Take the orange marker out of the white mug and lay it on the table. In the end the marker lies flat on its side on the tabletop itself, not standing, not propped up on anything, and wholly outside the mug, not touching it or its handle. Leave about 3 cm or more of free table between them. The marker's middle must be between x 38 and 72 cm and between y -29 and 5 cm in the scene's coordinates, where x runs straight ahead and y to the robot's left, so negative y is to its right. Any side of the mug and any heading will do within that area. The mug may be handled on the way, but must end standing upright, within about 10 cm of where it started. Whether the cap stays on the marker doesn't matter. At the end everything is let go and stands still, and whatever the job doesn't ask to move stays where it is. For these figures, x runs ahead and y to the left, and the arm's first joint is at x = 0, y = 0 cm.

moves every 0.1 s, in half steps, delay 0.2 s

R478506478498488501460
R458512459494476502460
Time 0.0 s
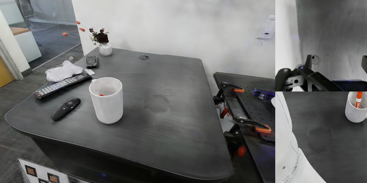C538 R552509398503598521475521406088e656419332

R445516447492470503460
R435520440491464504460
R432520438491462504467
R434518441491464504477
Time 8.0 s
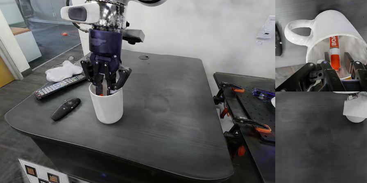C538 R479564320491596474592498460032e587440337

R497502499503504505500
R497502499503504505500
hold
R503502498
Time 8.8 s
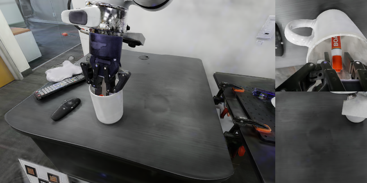C538 R478565320489596476591500459032e587441336

R504496502
R504496502
R504496502
R504496502
R504496502
R501498502
hold
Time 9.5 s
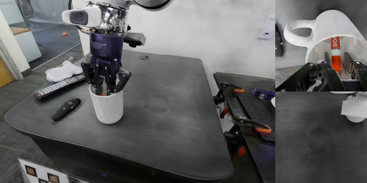C538 R479565320488596476591500458032e587440336

hold
hold
hold
R501500502501500497468
R501500502501500497468
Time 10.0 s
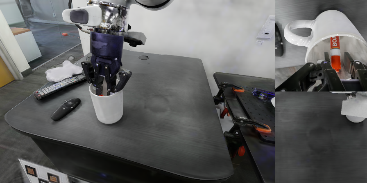C538 R479564320488596476591501458032e587440336

R501500502501500497471
R500500500501500497481
R500500500499500498482
R500500500499500498482
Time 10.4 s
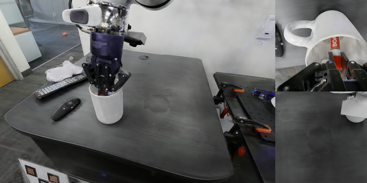C538 R479564320488596476591500458018e587440336

R500500500500500500482
hold
hold
hold
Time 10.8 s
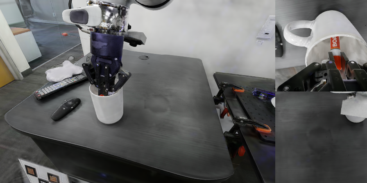C538 R479564320489596476591500458018e587440336

hold
R498486501
R499470503
R498438501
R497412499
R494376492
R494354487
R492340481
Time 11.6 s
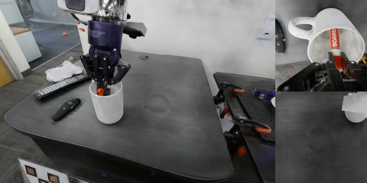C538 R479557320489597476591500458018e590437336

R491338480
R493390483
R495442489
R494486494
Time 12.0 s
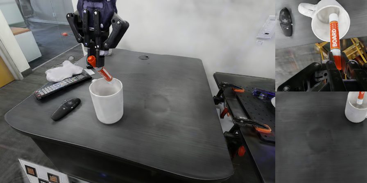C538 R478533318489597476591500458018e598432335

R493508497
R492512496
R491510497
R491508497
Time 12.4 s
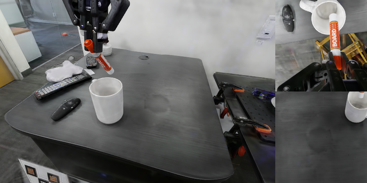C538 R479528317489597476591500458018e600430335

R491504497
R488500496
R489498498
R491498497
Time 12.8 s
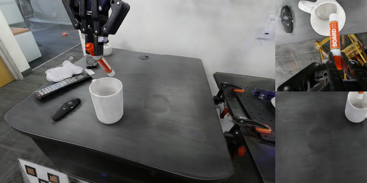C538 R479529317490597476591499458018e600430335

R494498499
hold
hold
hold
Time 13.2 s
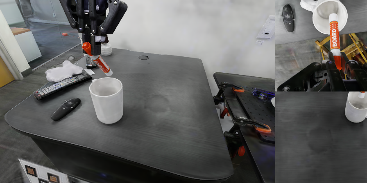C538 R477529317489597476591500458018e599430335

hold
R506504530508500494490
R511506560515502490490
R515508586522504486490
R515506569517504486490
R517508573519504485490
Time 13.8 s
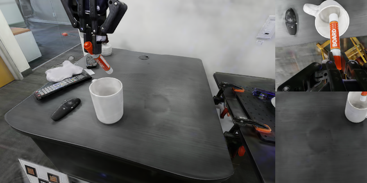C538 R478529321490598481591501458018e599431335

R520514576520506484490
R521518589524506482490
R517514568519506485490
R516518571519506485490
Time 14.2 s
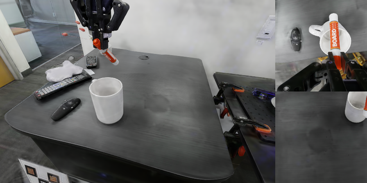C538 R479531332495599491590501457018e598432336

R519522574522506483490
R522528586525508481490
R517520565519506485490
R516524567519506485490
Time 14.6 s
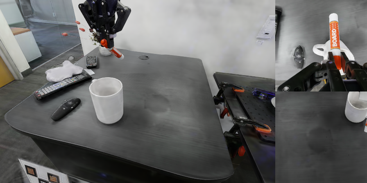C538 R481535344501600502590500456018e595433337

R518528570523506484490
R520534580527508482490
R517526561520508487490
R517530561522508486490
